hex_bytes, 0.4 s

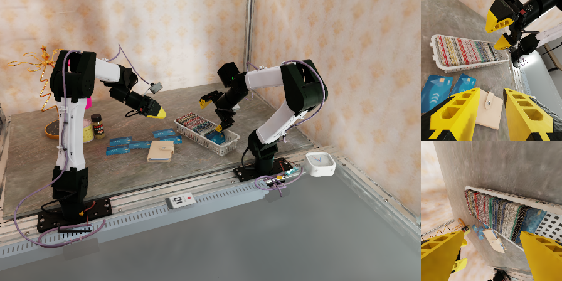R 1 592 1109, -54 76 36, 55 64 -54, 90. L -177 564 1077, 86 50 -4, 26 -51 -82, 37. Camera 694, 0 53 85, 100 0 0

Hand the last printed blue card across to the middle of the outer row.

80080080080080080008686099B916A0E98D711B9A
